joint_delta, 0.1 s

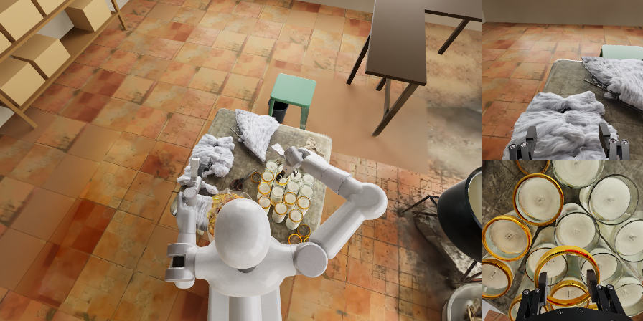R joints 111 46 -123 -94 135 62 -29, 447 -217 247, 9 6 -99, 45 -89 -1, 45. L joints 0 9 1 -102 -9 26 -7, 567 216 242, 96 -15 -24, -15 -99 2, 71. Camera -113 5 1454, 49 0 -87, -2 -100 -1

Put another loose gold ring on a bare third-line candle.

R484482500534490502510510
